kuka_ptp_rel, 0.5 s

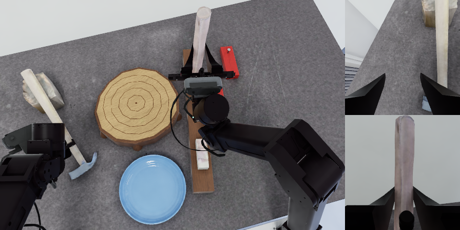R joints 23 117 58 81 35 -14, 510 -188 243, 93 -22 31, -24 -97 1, 30. L joints -16 95 70 -44 -37 -26, 381 301 126, 44 50 -75, 39 -86 -34, 62. Camera 135 -6 752, 38 -11 -92, -29 -96 -1

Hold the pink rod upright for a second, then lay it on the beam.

R: PTP_REL {A1 0.28, A2 -12.17, A3 5.99, A4 -48.23, A5 1.45, A6 18.35}
R: GRIP(14.8)
L: GRIP(61.7)
